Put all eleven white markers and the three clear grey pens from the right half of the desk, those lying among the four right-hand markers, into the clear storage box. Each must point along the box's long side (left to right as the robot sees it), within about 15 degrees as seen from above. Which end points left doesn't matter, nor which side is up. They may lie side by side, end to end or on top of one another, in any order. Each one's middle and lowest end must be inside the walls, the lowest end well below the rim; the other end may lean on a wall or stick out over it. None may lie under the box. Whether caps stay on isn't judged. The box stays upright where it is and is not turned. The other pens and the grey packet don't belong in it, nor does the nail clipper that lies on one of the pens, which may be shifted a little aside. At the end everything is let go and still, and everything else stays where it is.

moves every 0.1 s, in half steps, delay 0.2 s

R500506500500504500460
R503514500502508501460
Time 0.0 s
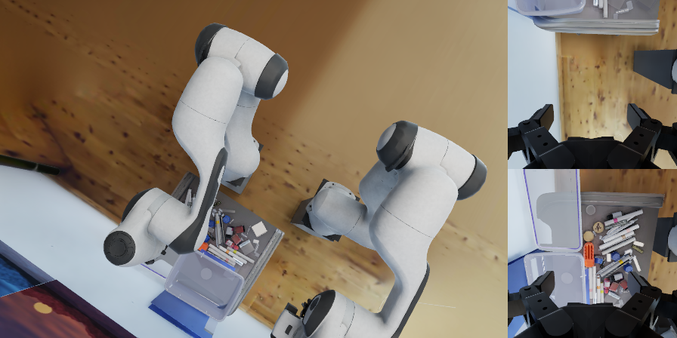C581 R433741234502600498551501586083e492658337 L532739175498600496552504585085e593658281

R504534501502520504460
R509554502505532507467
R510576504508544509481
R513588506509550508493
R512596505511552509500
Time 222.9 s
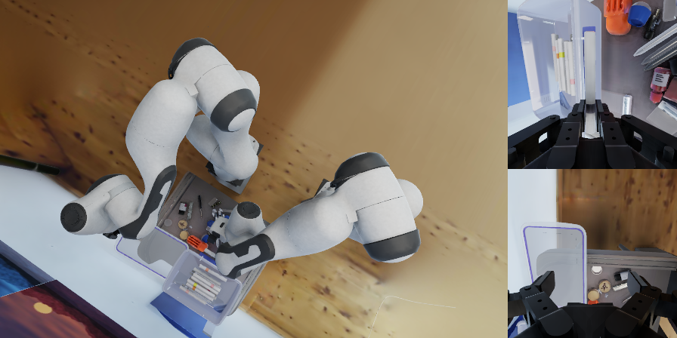C581 R395762250500600500549500587085e478651320 L474786210474580446543560568011e561651257

L514488499
L514488499
L513486498
L510486495
L505486494
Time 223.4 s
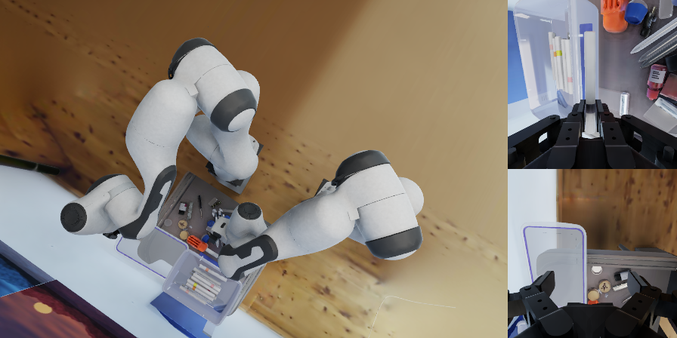C581 R395762250500600500549500587085e478651320 L475786210475581448544558569011e562651259

L501490496
L498494499
hold
L497504503
L499506502
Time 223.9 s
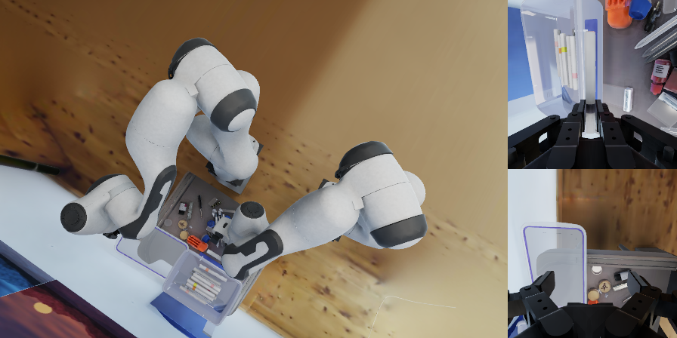C581 R395762250500600500549500587085e478651320 L476783209474579445543561567011e564651262

L499506502
L499506502
L499506502
L499506502
L499506502
L499506502
L492506493504500498490
L486506485505500497490
L469504460511500496490
L452502437517500493490
L450504438517500496490
L444508430521500494490
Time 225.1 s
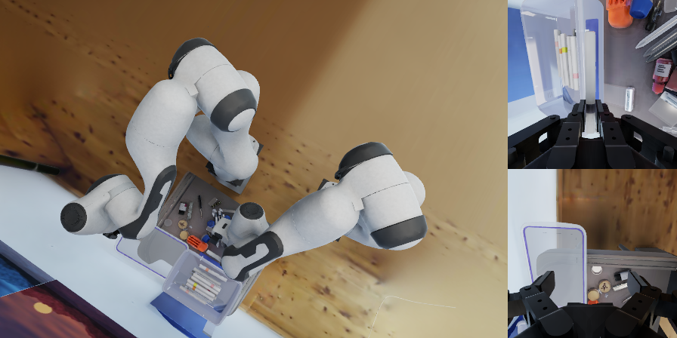C581 R395762250500600500549500587085e478651320 L474783207474580446545559567011e563651259

L440512429524500494490
L436512428524502494490
L431512421521502494490
L429514417521502494490
L431516421521500494490
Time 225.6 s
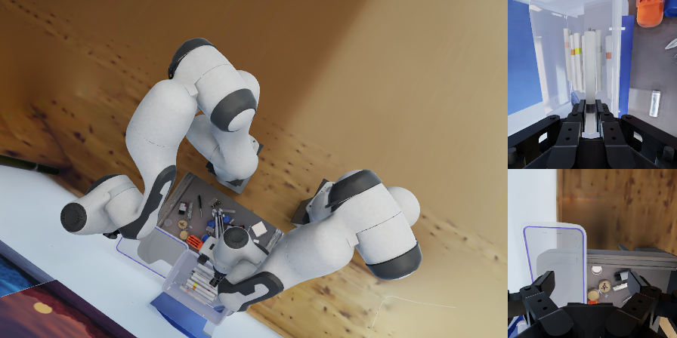C581 R395762250500600500549500587085e478651320 L466782194477586455547550572011e558652244

L437536426517498496490
L443558432514496496490
L449570440511494496490
L456576451507496498490
L460570460503494500490
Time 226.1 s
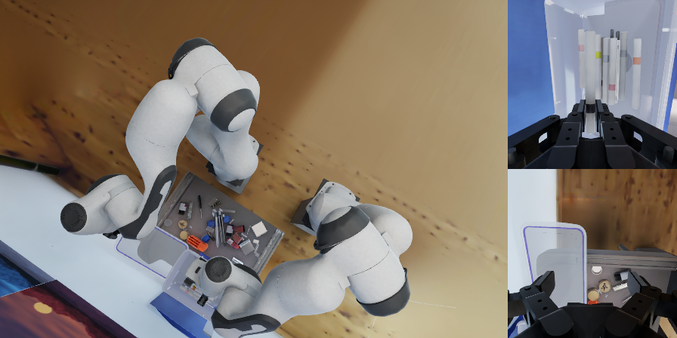C581 R395762250500600500549500587085e478651320 L458787182481591463548542577011e552656227

L464560468500492503490
L467546474499492502490
L470528477496494502490
L473520476495494503490
L476516476495496503490
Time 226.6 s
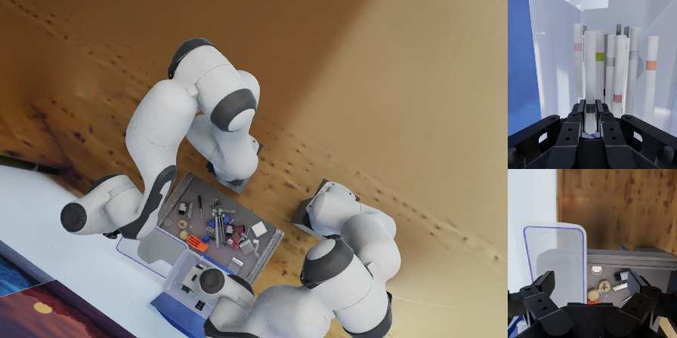C581 R395762250500600500549500587085e478651320 L455798178483593467548537580011e547663213

L477516477495496503490
L480518477495496503490
L479516479495494503490
L480514480495494503490
L479512482495496503490
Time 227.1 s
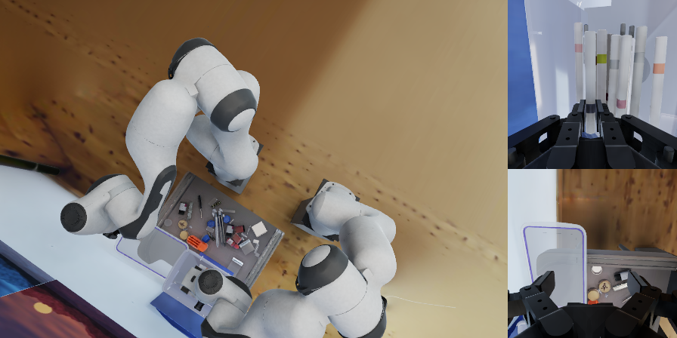C581 R395762250500600500549500587085e478651320 L454801176483593466547538580011e545665210

L479508482495496503514
L480506483495496503508
L483502483495496503508
L483502483495496503500
L483500483495496503500
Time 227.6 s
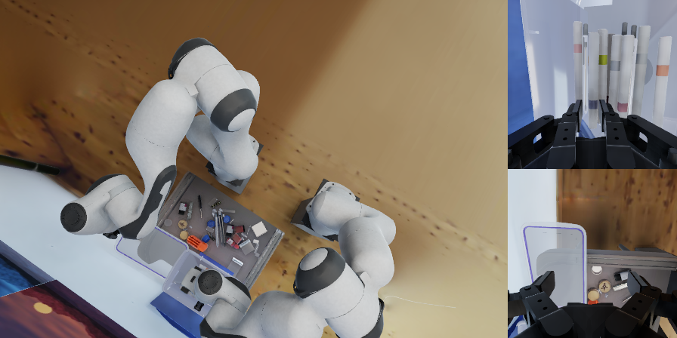C581 R395762250500600500549500587085e478651320 L454802176483593466547538580020e544666209

L483500483495496503500
L485502487496496502500
L490504494
L494504498
hold
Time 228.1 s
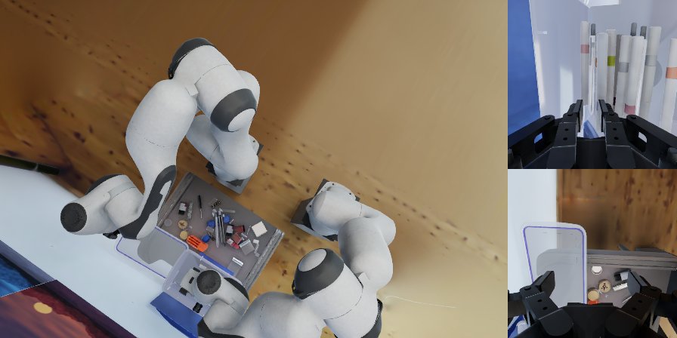C581 R395762250500600500549500587085e478651320 L452802174482592464546540579020e544667209

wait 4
L505490504
L506478508
L514446520
L522414533
L543378542501502498500
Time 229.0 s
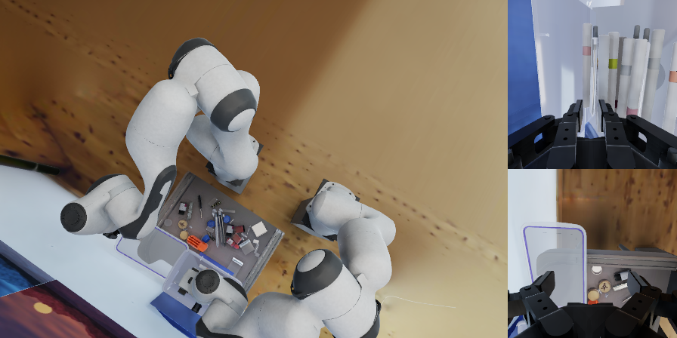C581 R395762250500600500549500587085e478651320 L451802174482592464545540580020e544666211

L571354543500504497500
L577382530497504497540
L603410513498504493540
L619438506504502490540
L625454503509504489540
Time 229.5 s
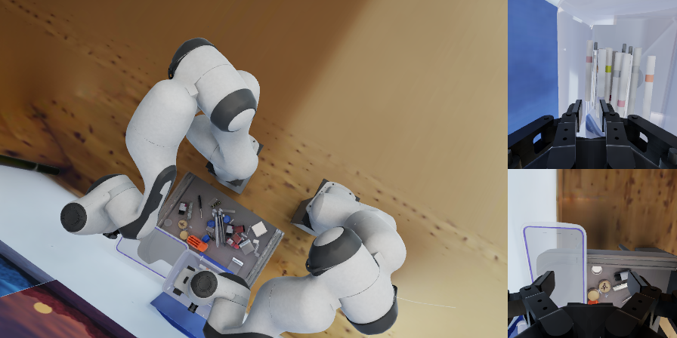C581 R395762250500600500549500587085e478651320 L455783181483594469544535582041e552657226

L629456496508504491537
L631454493505504491524
L631452493505502491511
L630452494505502488500
L626450499508502488500
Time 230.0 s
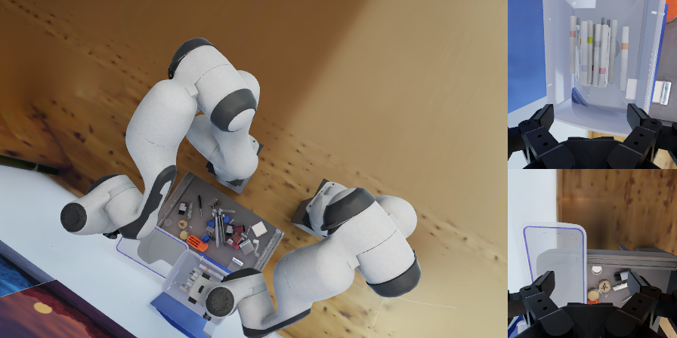C581 R395762250500600500549500587085e478651320 L471778180487597480547524585085e559651242

L622450503509502489500
L621450505511502491500
L619452506512502492500
L614456509512502495500
L587466512507502498500
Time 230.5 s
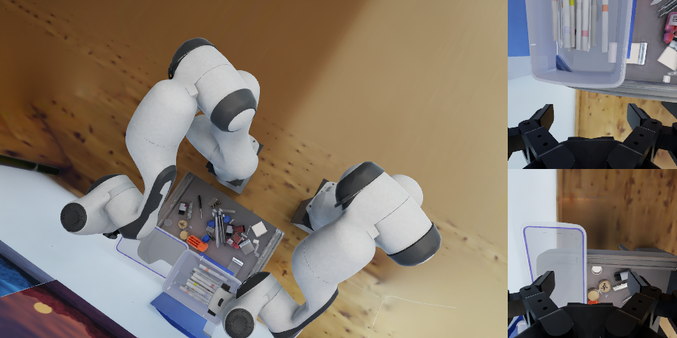C581 R395762250500600500549500587085e478651320 L490771177495599489548512587085e566650254

L573470516506502500500
L565474520507504501500
L561478521508504499500
L558478519507502501500
L550480519506502502500
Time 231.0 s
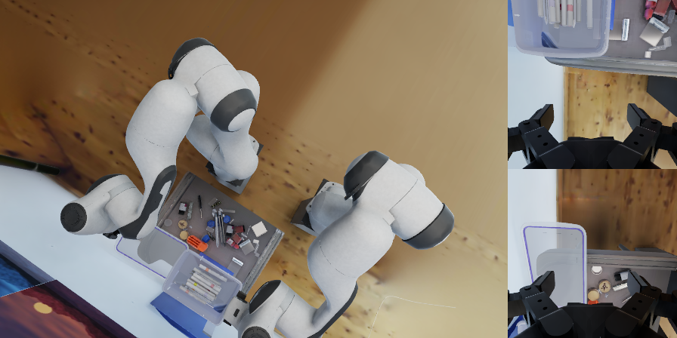C581 R395762250500600500549500587085e478651320 L502766176500600495549504587085e570650260

L542482518
L532484518
L531486519502504504500
L531486519
L534486519503504503500
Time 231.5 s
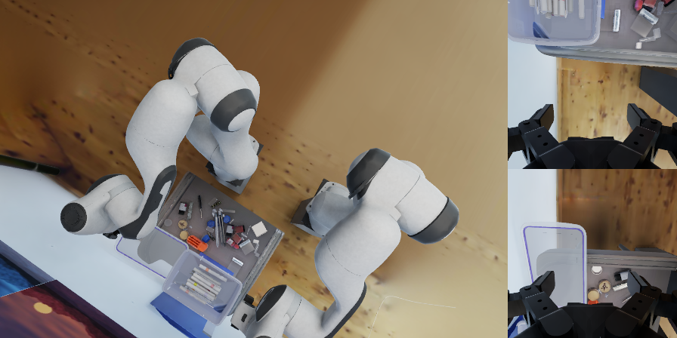C581 R395762250500600500549500587085e478651320 L507764176501600499548501588085e572650262

L535486517
L531486516
L527488515
L522490517
L520490517
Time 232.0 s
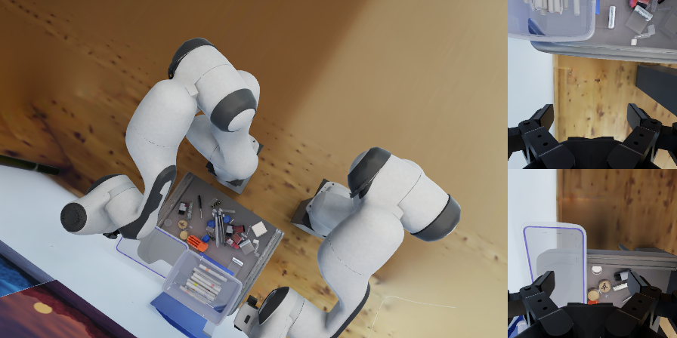C581 R395762250500600500549500587085e478651320 L509763176502600500549499587085e573651263

L520492517
L520492517
L517492514
L515490508
L510488501
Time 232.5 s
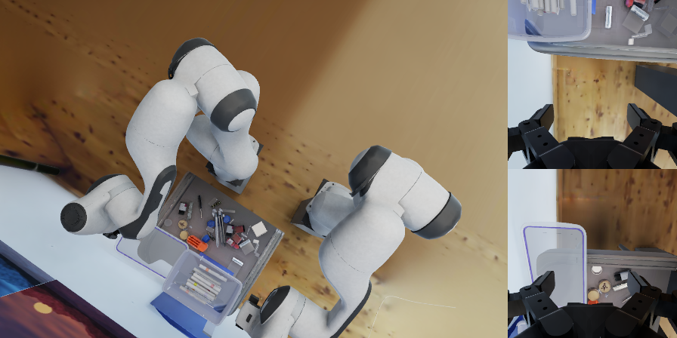C581 R395762250500600500549500587085e478651320 L510764178501600501550498587085e574651265

L504490498
L500496497
L497500497
L494504498
L494504498
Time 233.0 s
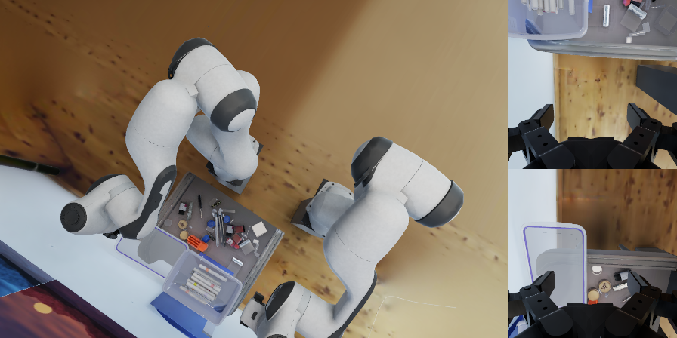C581 R395762250500600500549500587085e478651320 L512762178500600499550501587085e576652269

L494504498
L494504498
L494504498
L494504498
L494504498
L495504496
L495504496
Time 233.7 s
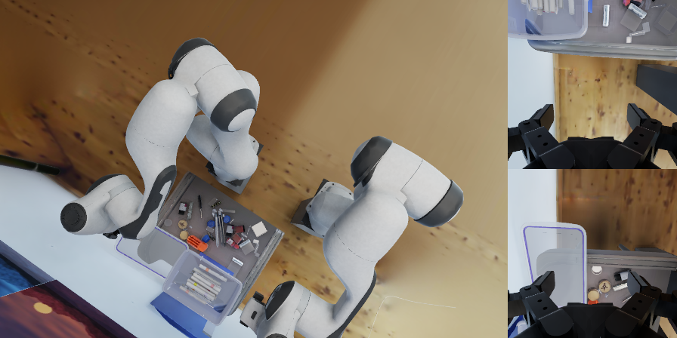C581 R395762250500600500549500587085e478651320 L512762179500600499550501587085e575652269

L495502496
L495500496
L495498496
L497498497
hold
hold
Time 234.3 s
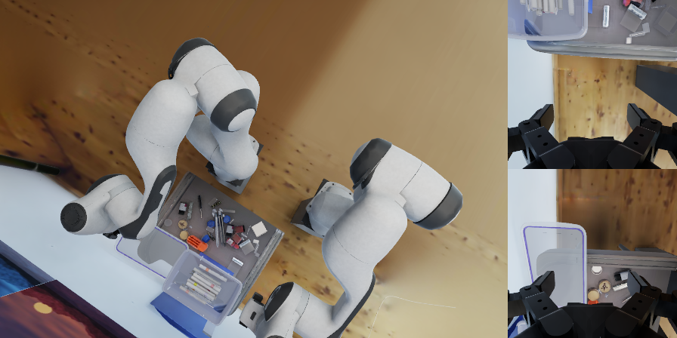C581 R395762250500600500549500587085e478651320 L511762178500600500550500587085e575652268

hold
hold
hold
hold
hold
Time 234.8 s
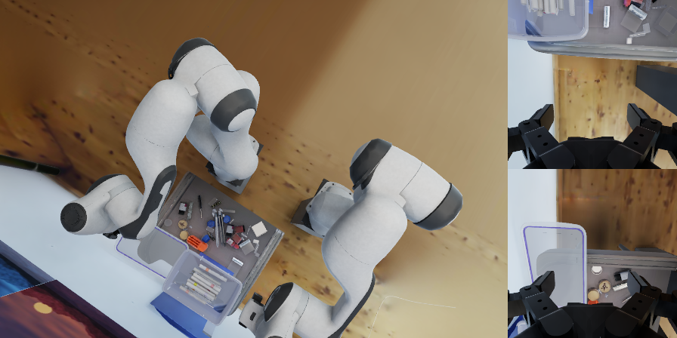C581 R395762250500600500549500587085e478651320 L511762178500600500550500587085e575652268

done
